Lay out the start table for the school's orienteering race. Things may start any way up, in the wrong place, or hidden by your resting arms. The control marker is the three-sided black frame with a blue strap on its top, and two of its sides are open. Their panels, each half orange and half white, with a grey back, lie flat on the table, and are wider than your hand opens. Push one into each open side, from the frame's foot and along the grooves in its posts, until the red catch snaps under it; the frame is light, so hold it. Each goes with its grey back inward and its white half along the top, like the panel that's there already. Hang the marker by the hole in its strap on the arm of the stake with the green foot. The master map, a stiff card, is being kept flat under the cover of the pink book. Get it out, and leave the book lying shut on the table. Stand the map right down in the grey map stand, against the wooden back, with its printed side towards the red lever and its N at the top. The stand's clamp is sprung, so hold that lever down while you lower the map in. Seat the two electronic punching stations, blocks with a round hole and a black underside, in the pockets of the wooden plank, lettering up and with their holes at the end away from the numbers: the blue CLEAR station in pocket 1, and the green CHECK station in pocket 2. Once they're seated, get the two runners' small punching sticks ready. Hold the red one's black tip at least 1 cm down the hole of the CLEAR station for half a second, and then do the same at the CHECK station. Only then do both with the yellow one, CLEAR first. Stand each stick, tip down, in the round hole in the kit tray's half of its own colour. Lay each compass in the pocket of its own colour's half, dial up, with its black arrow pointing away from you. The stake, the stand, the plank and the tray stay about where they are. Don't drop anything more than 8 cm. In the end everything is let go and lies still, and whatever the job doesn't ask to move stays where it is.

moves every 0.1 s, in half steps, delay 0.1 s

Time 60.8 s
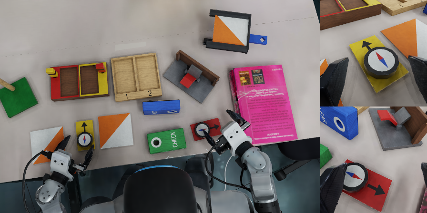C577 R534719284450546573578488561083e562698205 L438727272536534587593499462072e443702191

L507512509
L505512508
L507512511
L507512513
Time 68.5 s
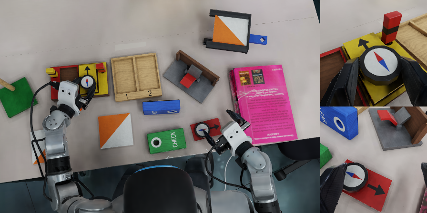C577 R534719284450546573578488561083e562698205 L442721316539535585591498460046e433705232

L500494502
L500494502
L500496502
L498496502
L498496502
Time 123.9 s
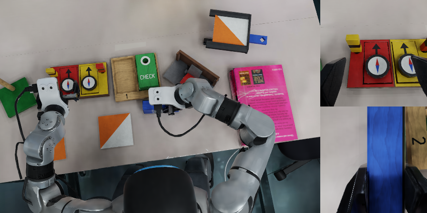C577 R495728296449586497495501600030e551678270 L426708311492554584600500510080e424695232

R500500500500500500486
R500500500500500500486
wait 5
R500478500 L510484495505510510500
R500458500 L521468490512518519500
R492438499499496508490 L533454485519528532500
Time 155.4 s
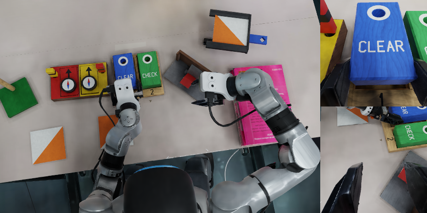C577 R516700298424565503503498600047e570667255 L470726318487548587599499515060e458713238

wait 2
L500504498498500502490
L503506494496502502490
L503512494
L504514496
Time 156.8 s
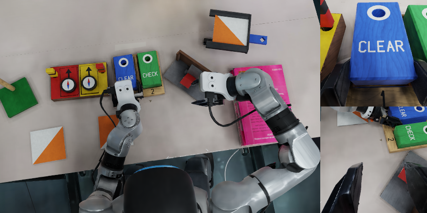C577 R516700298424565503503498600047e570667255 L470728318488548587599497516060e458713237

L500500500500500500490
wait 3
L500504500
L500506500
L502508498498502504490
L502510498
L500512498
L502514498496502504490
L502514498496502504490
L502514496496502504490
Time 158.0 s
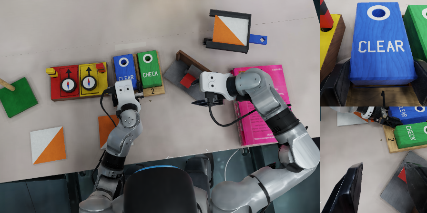C577 R516700298424565503503498600047e570667255 L470728318487547587599498515060e458713237

L502514496496502504490
L500514496496502504490
L500514496496502504490
L502514496494502501490
L502514496494502501490
L500514496494502501490
L500502498498502502490
L500488500500500502490
L500484500
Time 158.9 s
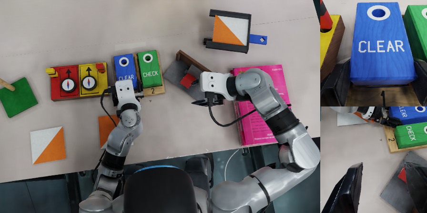C577 R516700298424565503503498600047e570667255 L470728318488548587599499515060e458713238

L500482500
L498486502
L500494502
hold
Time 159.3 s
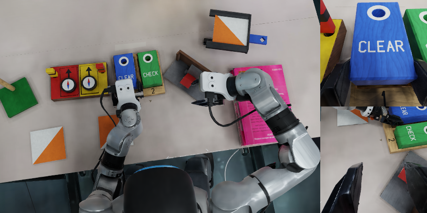C577 R516700298424565503503498600047e570667255 L470726318487548587599500515060e458713238

L500496502
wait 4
L500500500
L502504498498500500490
L502504498
L502506496496498500490
L502508498
L502510498
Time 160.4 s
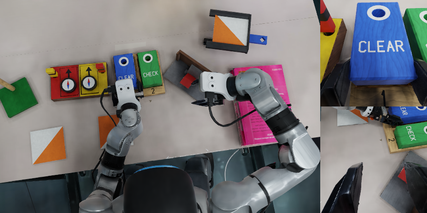C577 R516700298424565503503498600047e570667255 L470727317487549586599500515060e459713238

L500512500
L500512500
L500516500
L500516498
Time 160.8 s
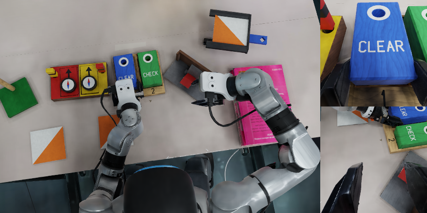C577 R516700298424565503503498600047e570667255 L470728318486549586599499516060e459713238

L498512498
L500512496
L500500500500500500490
hold
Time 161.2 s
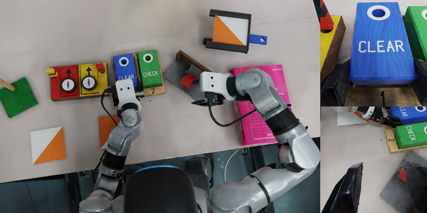C577 R516700298424565503503498600047e570667255 L470728318486548587599499516060e459713238

hold
hold
L498502500500500500514
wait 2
L502502498500502500493
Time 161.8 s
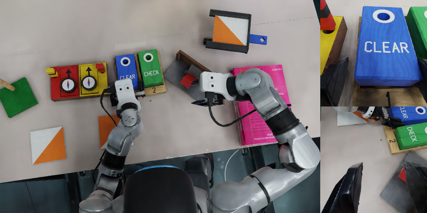C577 R516700298424565503503498600047e570667255 L469728318486548587599499517072e459713238

L502502498498502500492
L500504498498500500494
L498506498
L496506498
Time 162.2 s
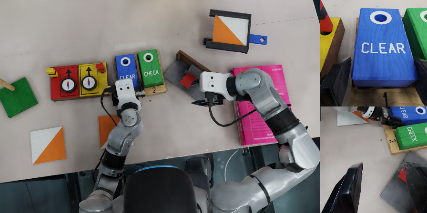C577 R516700298424565503503498600047e570667255 L470727318487547587599498516065e459713238

L496506498
L496506498
L496506498
L496506498
L496506498
L496504498
L498504498
L498504498
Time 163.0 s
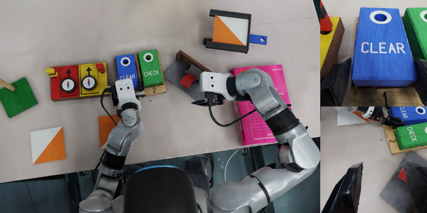C577 R516700298424565503503498600047e570667255 L470727318488548587599497516065e459713237

L496504498
L496504498
L498504500
L498504498
L498504498
L496502500
L496502500
L496502500
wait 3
L506496474
L512492451
Re500500500 L512490457e497510470
L516466459
Re500500500 L516468475e497502494
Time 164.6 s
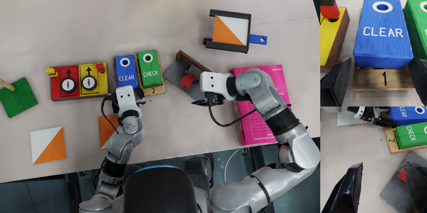C577 R516700298424565503503498600047e570667255 L470726311485549586598499518065e459715234

L517454463
Re500500500 L516470475e500502496
Re500500500 L514480483e494500497
Re500500500 L510496495e486498501
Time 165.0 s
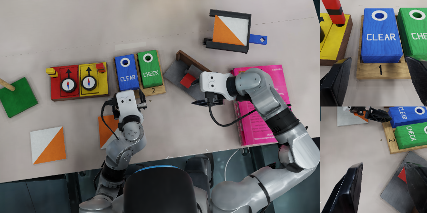C577 R516700298424565503503498600047e570667255 L471720307485548586598499518064e459714234

L510458497
Re500500500 L512458499502504496500e506494523
Re500500500 L510472497500506496500e501496516
Re500500500 L506498497e486498505
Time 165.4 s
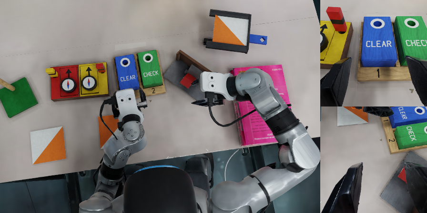C577 R516700298424565503503498600047e570667255 L472716307486548586599499517064e458714236

Re500500500 L506498499e484496505
L510460499
Re500500500 L512462499e510490527
Re500500500 L508474499e500492518
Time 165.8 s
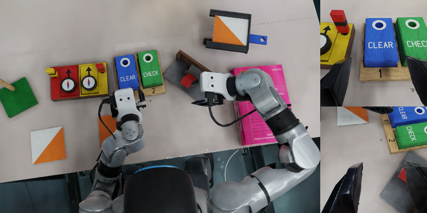C577 R516700298424565503503498600047e570667255 L473711307486548587599498517064e457713238

Re500500500 L502498496e486496505
L506466499
Re500500500 L510466499e506490525
Re500500500 L508480499e499492516
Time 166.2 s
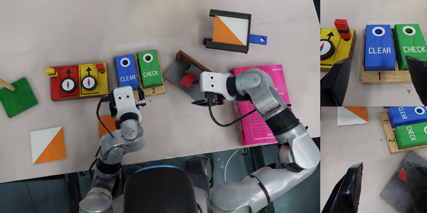C577 R516700298424565503503498600047e570667255 L472706307486548587599498517064e457711242

Re500500500 L504500498e484496505
Re500500500 L508500499e484496505
Re500500500 L510500499e482494504
Re500500500 L510500499e482494504
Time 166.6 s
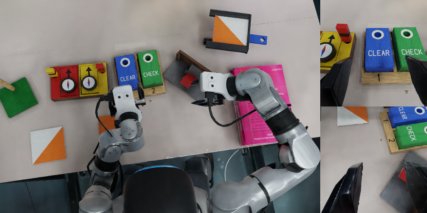C577 R516700298424565503503498600047e570667255 L472707307486548587599499517064e455710243

Re500500500 L510500501e483494507
Re500500500 L510502501e484494505
Re500500500 L508502501e484494505
Re500500500 L506500501e483492507
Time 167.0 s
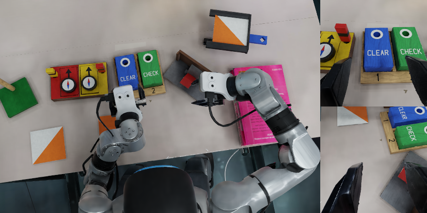C577 R516700298424565503503498600047e570667255 L472707307486548587599499516064e452709244

Re500500500 L508500501e483492507
Re500500500 L508500501e483492507
L506470501
L504470500
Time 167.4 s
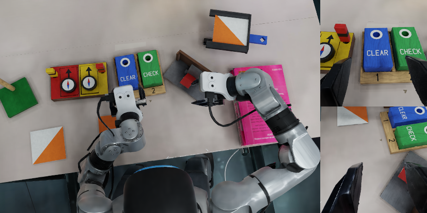C577 R516700298424565503503498600047e570667255 L473705307487548587599498516064e453709245

L494478499e558508501
L482496500499496508500e502500500
L494500501e482500500
Le476500500
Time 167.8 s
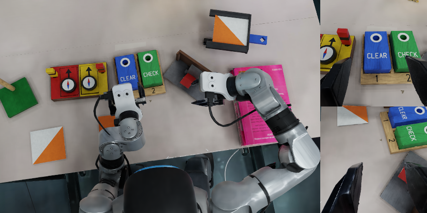C577 R516700298424565503503498600047e570667255 L472703307486549586599498517064e463710245

L508498501e476500500
L510498501e482500500
L510498501e480500500
L508498501e478500500
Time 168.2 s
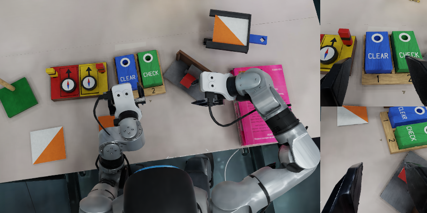C577 R516700298424565503503498600047e570667255 L472703307486548586599499517064e462710245

L508500501e478500500
L510500501e476500500
L510498501e478500500
L510500499e480500500
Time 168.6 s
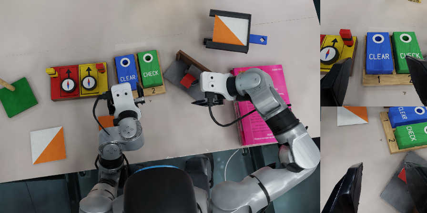C577 R516700298424565503503498600047e570667255 L471703307485548586598498518064e462710246

L510500499e480500500
L508500501e476500500
L508500501e476500500
L508500501e476500500
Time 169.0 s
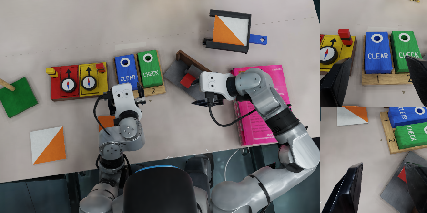C577 R516700298424565503503498600047e570667255 L471703307485548586598498518064e463710245

L510500499e480500500
L510500499e480500500
L508500499e480500500
L508500501e476500500
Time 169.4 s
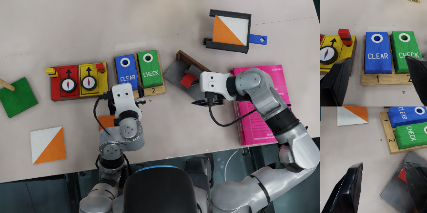C577 R516700298424565503503498600047e570667255 L472703307486548586599499517064e463710246

L508500501e476500500
L508500501e476500500
L508500501e478500500
L510500499e480500500
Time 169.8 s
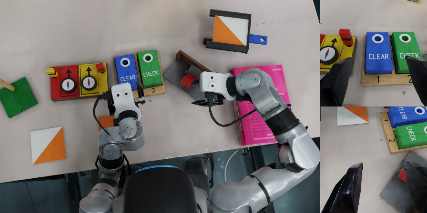C577 R516700298424565503503498600047e570667255 L471703307485548586598498518064e463710246

L510500499e480500500
L508500501e478500500
L506500501e474500500
L508500501e496500500
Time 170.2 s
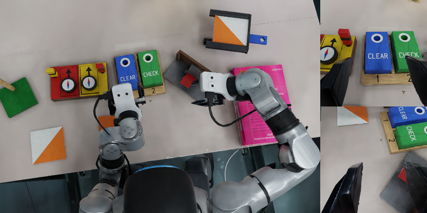C577 R516700298424565503503498600047e570667255 L471703307485548586598499517064e463710245

L504504504e494500499
L497510508e488502499
L489516511496502496500e480502496
L479522514494502495500e474500496
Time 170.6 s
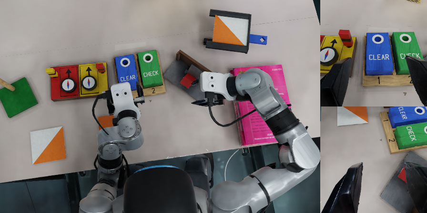C577 R516700298424565503503498600047e570667255 L470704308486548586599499517064e460710245

L470524518495502494500e468500495
L464524521497502492500e462500493
L454522522499500492500e459498490
L446520523499500490500e455496490
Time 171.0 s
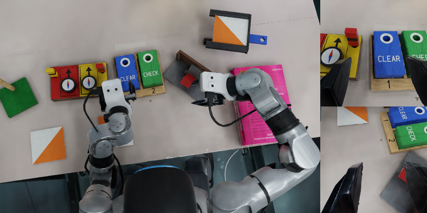C577 R516700298424565503503498600047e570667255 L463708311488551585599496516064e454709244

L440514523501500490500e451494488
L432508522503500490500e449490486
L424500522507500491500e447488483
L420492519509502493500e447484481
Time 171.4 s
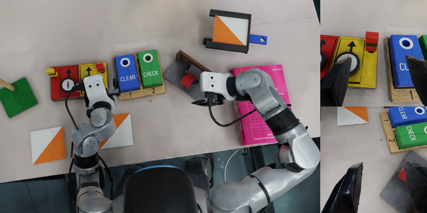C577 R516700298424565503503498600047e570667255 L451710315490551585598492516064e445708242

L418482517513502493500e447482481
L415472513514502495500e448478479
L415462509516504497500e450474480
L415452505518504500500e452472480
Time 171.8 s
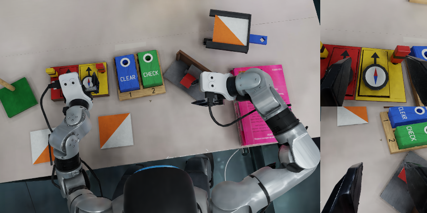C577 R516700298424565503503498600047e570667255 L437707317493546589599490514064e436704239

L422446501518506502500e456470480
L426442498520508504500e460468478
L430436494520510506500e462468479
L439434489517510508500e466468481
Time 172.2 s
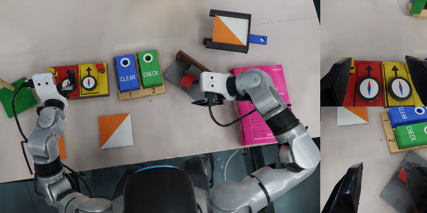C577 R516700298424565503503498600047e570667255 L425698316496537593599491508064e428699235

L445432487517510508500e469466483
L453436484515510509500e473468484
L461442485513510509500e477472484
L467444485513508509500e481474486
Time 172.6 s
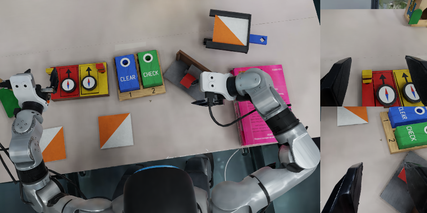C577 R516700298424565503503498600047e570667255 L417689314501530595600496500064e424694233

L473452486511508507500e485478489
L479462488510506505500e489482491
L485470491506502505500e493488493
L488480495e494492495
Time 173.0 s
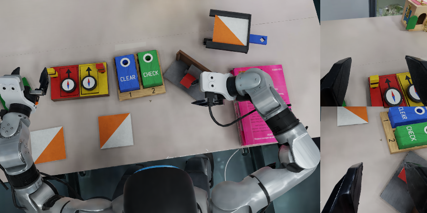C577 R516700298424565503503498600047e570667255 L415684313505526596600499495064e422691231

L490486495
L492486497
L492488497
L492488497
L494488497
L494488497
L494488497
L494488497
L494488497
L494490497
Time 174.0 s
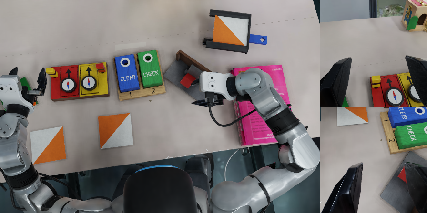C577 R516700298424565503503498600047e570667255 L414683313504526596600499496064e421690231

L494490497
L494490497
L494490497
L496492498
L496492500
L496492500
L496492498
L496492498
L496492500
L496492500
L496492498
L496492498
L496492498
L496492498
L496492500
L496496500
hold
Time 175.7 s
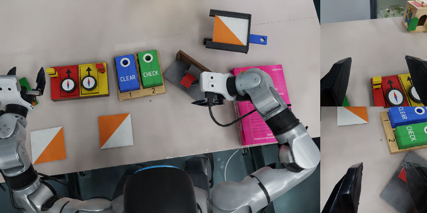C577 R516700298424565503503498600047e570667255 L414682312504525597600500496064e421691231

hold
L498526500500500500482
L500554502500500500482
L500574502502500500490
L502578504
